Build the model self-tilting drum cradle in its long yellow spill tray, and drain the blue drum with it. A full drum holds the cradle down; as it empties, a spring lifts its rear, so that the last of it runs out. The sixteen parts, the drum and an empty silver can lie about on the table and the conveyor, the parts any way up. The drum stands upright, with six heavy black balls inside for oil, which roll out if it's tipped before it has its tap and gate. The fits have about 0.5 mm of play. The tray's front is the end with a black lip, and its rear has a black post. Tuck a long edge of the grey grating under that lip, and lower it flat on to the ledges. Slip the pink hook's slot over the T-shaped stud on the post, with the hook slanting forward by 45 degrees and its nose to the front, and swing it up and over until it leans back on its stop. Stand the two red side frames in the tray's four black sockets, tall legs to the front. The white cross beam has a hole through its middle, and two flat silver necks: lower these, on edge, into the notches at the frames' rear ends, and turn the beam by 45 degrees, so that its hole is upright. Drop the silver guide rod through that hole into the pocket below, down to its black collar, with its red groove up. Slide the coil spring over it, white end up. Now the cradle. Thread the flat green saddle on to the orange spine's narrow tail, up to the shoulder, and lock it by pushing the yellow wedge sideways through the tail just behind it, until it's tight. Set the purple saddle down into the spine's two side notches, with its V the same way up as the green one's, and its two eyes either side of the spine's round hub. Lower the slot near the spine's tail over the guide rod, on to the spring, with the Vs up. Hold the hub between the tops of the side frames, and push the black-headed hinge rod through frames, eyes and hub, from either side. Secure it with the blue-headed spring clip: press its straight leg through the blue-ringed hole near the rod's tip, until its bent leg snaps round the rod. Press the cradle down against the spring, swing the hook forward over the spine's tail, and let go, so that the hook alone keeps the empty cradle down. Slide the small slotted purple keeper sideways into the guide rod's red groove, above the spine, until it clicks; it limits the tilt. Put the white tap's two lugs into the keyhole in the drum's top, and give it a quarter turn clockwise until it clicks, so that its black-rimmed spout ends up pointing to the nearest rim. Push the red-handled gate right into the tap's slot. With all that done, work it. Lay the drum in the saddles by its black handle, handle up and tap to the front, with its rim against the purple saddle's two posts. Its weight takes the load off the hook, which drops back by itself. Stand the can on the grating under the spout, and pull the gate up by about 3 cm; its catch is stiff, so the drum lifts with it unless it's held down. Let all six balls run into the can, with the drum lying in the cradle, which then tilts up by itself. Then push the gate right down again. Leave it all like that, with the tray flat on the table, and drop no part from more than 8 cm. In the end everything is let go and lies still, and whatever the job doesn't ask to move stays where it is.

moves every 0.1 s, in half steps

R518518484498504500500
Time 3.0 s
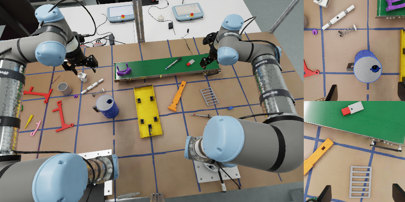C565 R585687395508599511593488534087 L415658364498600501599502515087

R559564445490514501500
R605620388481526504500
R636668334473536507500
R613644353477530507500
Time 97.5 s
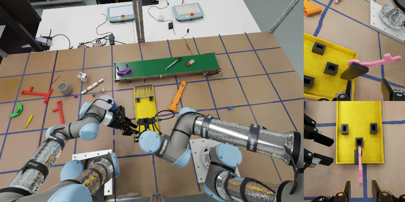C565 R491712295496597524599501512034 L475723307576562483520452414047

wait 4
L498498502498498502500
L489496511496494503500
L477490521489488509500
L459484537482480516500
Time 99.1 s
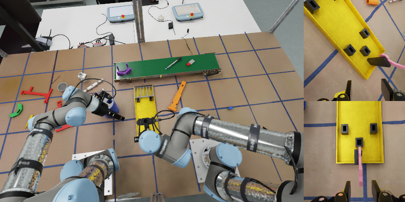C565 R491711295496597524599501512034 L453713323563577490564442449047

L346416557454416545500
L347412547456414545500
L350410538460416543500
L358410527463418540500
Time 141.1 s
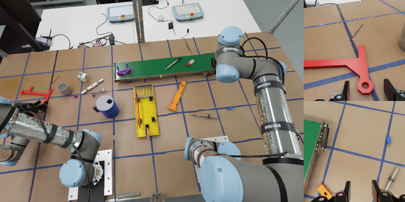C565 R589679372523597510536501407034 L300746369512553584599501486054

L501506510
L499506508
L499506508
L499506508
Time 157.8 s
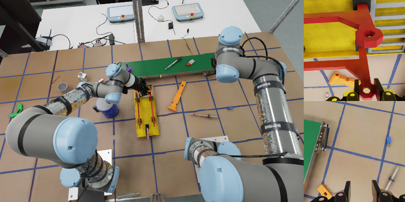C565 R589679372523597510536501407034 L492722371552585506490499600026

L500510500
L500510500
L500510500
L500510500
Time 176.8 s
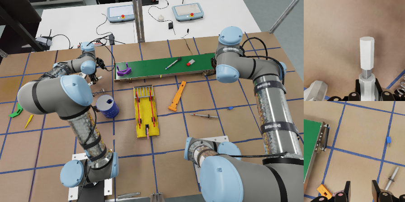C565 R589679372523597510536501407034 L387742404480597484563500423023

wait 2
L515486496501502504490
L550446484506504515490
L601390464518508532490
L653330436531512546490
L634350442529512540490
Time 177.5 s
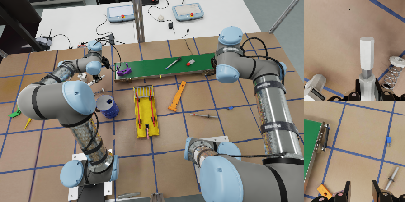C565 R589679372523597510536501407034 L397731401469595490561511421023

L657318417541514545490
L667300392551514547490
L632338408544512538490
L633328390550512536490
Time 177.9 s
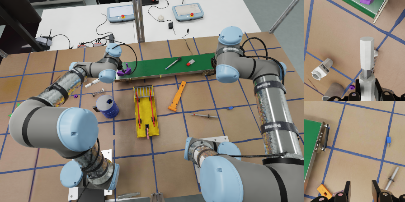C565 R589679372523597510536501407034 L416709390452588509552536422023

L615344389551510530490
L593368401543508524490
L565406428532506516490
L538444452521504509490
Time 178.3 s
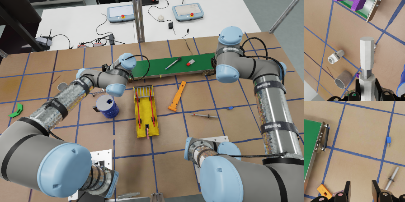C565 R589679372523597510536501407034 L427693379444579526544555429023

L519472474511502505490
L508488487
L503496492
hold
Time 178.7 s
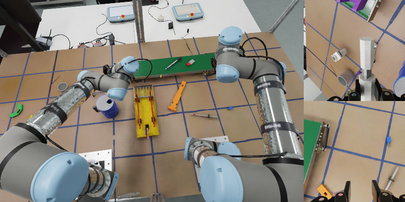C565 R589679372523597510536501407034 L429690377443577529543558431023

hold
hold
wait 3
L514506498500502498490
L552526486502508500490
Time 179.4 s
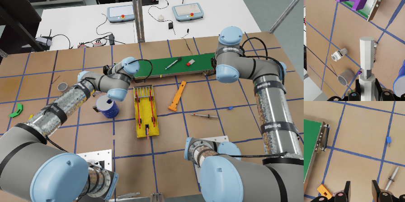C565 R589679372523597510536501407034 L429690376443577529543558431023

L607552463504518500490
L670584432508528501490
L719612392512538501490
L683594404510532501490
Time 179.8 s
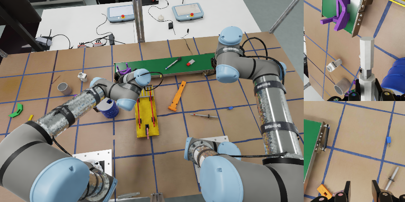C565 R589679372523597510536501407034 L447699370446576537535560429023

L702606370512538501490
L706614336514542500490
L662592363512534500490
L666600333514540500490
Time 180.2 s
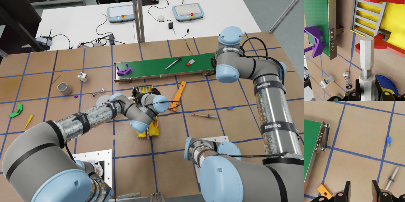C565 R589679372523597510536501407034 L471711354453573549524564427023

L652600315514542498490
L616578349512532500490
L604576342512534498490
L583566353510530497490
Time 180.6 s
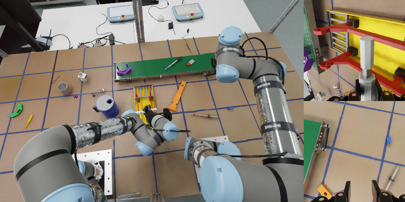C565 R589679372523597510536501407034 L486722334462571560513568428023

L564554377508524497490
L541538412506518499490
L525524447504510499490
L512512471502506500490
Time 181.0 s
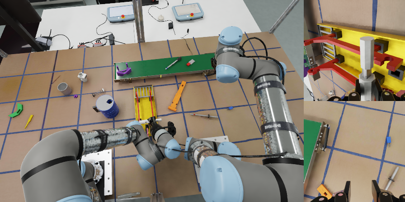C565 R589679372523597510536501407034 L492727323467569564508570429023

L506506487
L503504494
L502502496
hold
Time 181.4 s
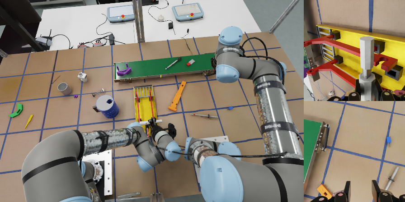C565 R589679372523597510536501407034 L493727321468569565507570429023

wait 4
L500502502
L500504502
L500506502
L500508502
L500508500
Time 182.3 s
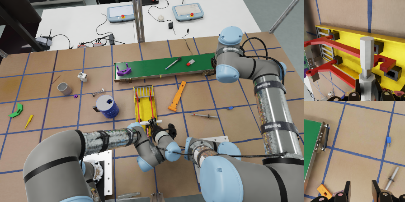C565 R589679372523597510536501407034 L493728321468569565507570429023

L498510500
L498510500
L498510500
L498510500
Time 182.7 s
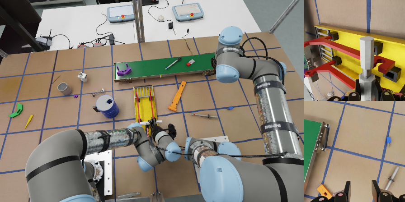C565 R589679372523597510536501407034 L493729321468569565507570429023

L498510500
L498510500
L498508500
L498508500
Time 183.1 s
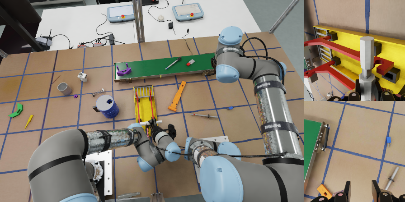C565 R589679372523597510536501407034 L493730321468569565507570429023

L498508500
L498506500
L498504500
hold
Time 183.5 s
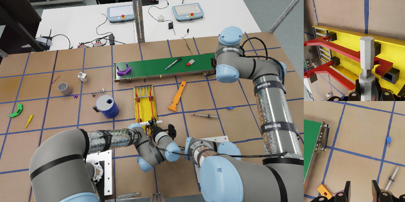C565 R589679372523597510536501407034 L493731321468569565507570429023

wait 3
L500504500
L500506500
L500508500
L500510500
L500510500
L500512500
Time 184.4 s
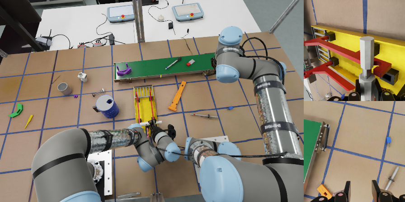C565 R589679372523597510536501407034 L493732321468569565507570429023

L502512500
L502512500
L502512500
L500512498
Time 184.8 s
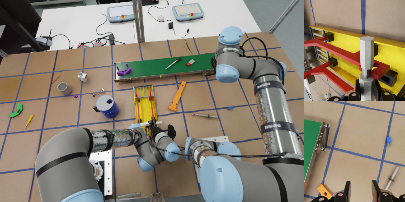C565 R589679372523597510536501407034 L493734321468569565507570429023

L500512498
L500512498
L500510500
L500510500
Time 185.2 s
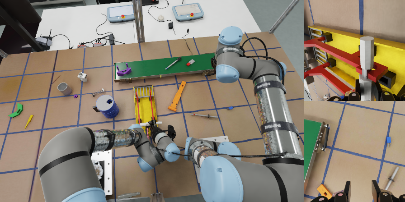C565 R589679372523597510536501407034 L493735321468569565507570429023

L500510500
L500510500
L502508500
L502508500
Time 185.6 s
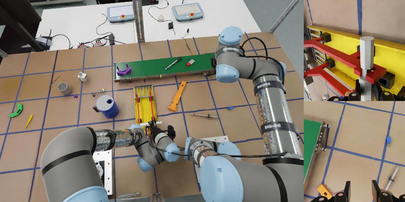C565 R589679372523597510536501407034 L493736321468569565507570429023

L502508500
L502508500
L500508500
L500508498
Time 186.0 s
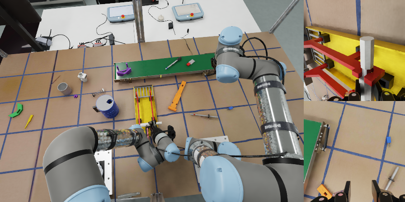C565 R589679372523597510536501407034 L493737321468569565507570429023

L500508498
L500508498
L500506500
L500504500
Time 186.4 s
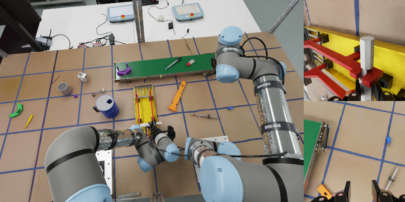C565 R589679372523597510536501407034 L493738321468569565507570429023

hold
hold
hold
L500500498488500499490
L500500498476500497490
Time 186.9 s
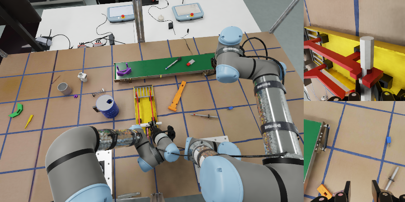C565 R589679372523597510536501407034 L493738321468570564507569428023

L500500498466500496490
L500500498460500495490
L500500498456500495490
L500500498454500494490
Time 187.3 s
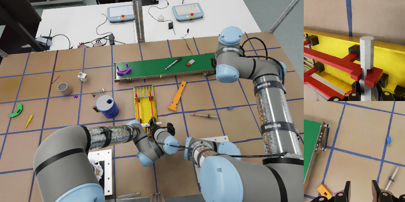C565 R589679372523597510536501407034 L493739320469579553508557419023

L500500498452500494490
L500498496452500494490
L500498496452500494490
L500498496452500496490
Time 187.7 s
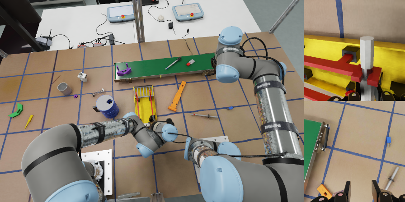C565 R589679372523597510536501407034 L493739320471589536509540409023

L500498496454500496490
L502498496454500496490
L502498496454500494490
L502498496452500494490
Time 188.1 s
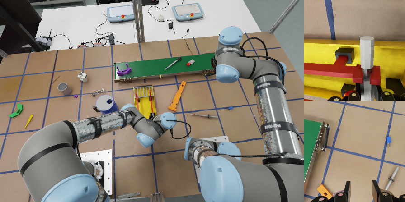C565 R589679372523597510536501407034 L493739320472594518510522403023

L502498496452500494490
L502498496452500494490
L502498498464500496490
L502498498476500497490
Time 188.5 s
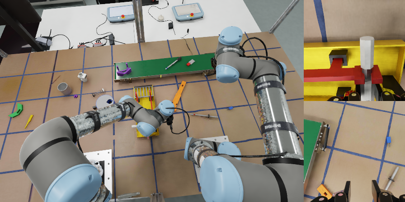C565 R589679372523597510536501407034 L493739320474597500510503401023

L502498500486500498490
L502498500494500499490
hold
hold
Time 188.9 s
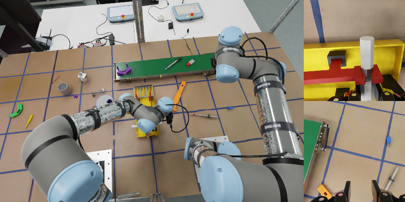C565 R589679372523597510536501407034 L493739319475597496510499400023

hold
hold
hold
hold
hold
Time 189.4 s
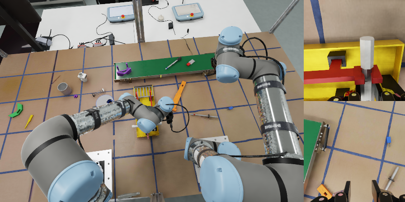C565 R589679372523597510536501407034 L493739319475597496510499400023

L500500500500500500527
L498500500500500500527
L500500500500500500527
L498500500500500500527
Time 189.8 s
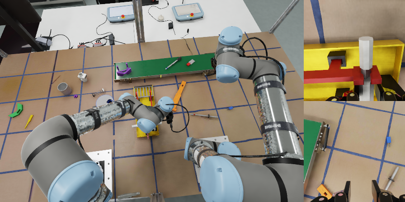C565 R589679372523597510536501407034 L493739319475597496510499400035

L500500500500500500523
L498500500500500500506
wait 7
L504488500
L508476501
